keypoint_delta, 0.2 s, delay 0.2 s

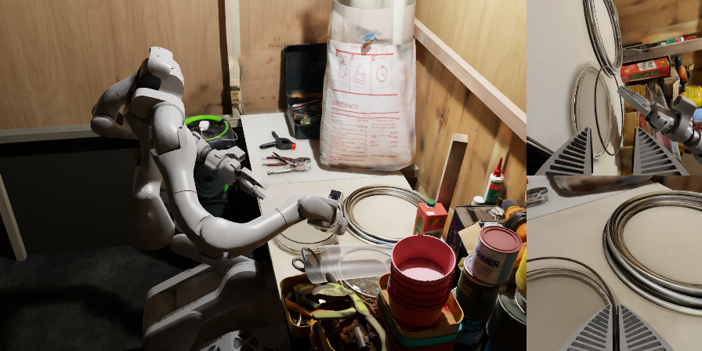R 246 1183 1418, 24 72 66, 93 3 -37, 4. L -3 1137 1565, 80 26 -54, 13 -95 -27, 49. Base. Camera 1237, 0 56 83, 100 0 0

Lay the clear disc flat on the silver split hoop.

R499521500504499499496499503 L500500500501496499500505501 B500500500
